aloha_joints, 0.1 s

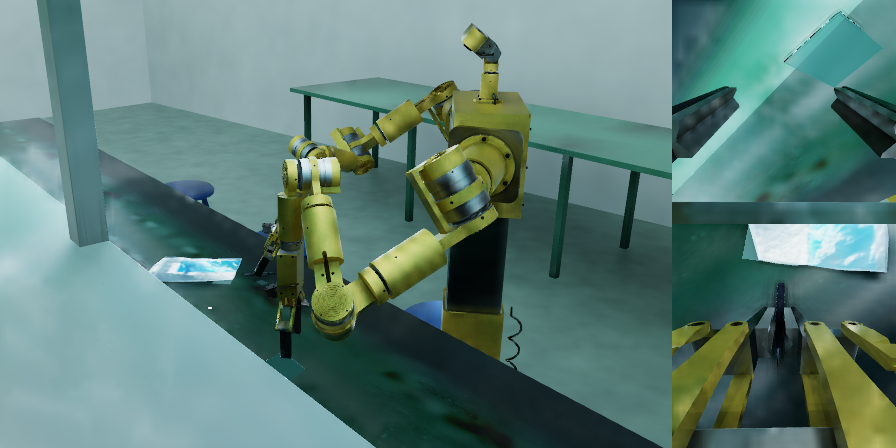R joints -34 87 46 -67 19 89 42, 566 -77 23, 45 9 -89, 19 -98 0, 10. L joints 34 48 -62 -114 -77 135 -69, 352 497 109, 1 2 -100, 1 -100 -2, 91. Camera 77 1766 859, 13 -93 -34, -99 -14 0
[0.587, 0.840, -1.085, -1.998, -1.337, 2.364, -1.207, 1.00, -0.598, 1.520, 0.800, -1.174, 0.335, 1.556, 0.730, 0.11]

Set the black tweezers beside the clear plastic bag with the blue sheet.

[0.587, 0.840, -1.085, -1.998, -1.337, 2.364, -1.207, 1.00, -0.601, 1.516, 0.799, -1.177, 0.336, 1.556, 0.730, 0.31]
